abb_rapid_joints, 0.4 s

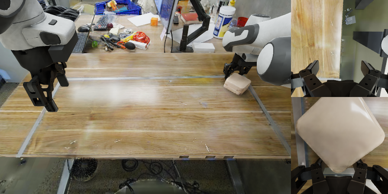R joints -15 64 0 -59 0 122 118, 747 -452 18, -1 0 -100, -3 100 0, 55. L joints 1 -41 0 -154 -1 112 45, 326 251 311, -1 -1 -100, -100 -2 1, 85. Camera 13 26 626, 70 0 -72, 0 -100 -1
T_ROB_R: MoveAbsJ [-15.3,63.7,0.0,-59.1,0.2,122.4,118.0], vmax, fine, tool0;
T_ROB_R: g_MoveTo 54.8;
T_ROB_L: MoveAbsJ [0.9,-41.0,-0.4,-153.5,-0.8,111.8,44.7], vmax, fine, tool0;
T_ROB_L: g_MoveTo 84.9;

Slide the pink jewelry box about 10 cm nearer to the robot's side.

T_ROB_R: MoveAbsJ [-16.4,52.3,0.0,-80.3,0.2,132.4,116.7], vmax, fine, tool0;
T_ROB_R: g_MoveTo 54.7;
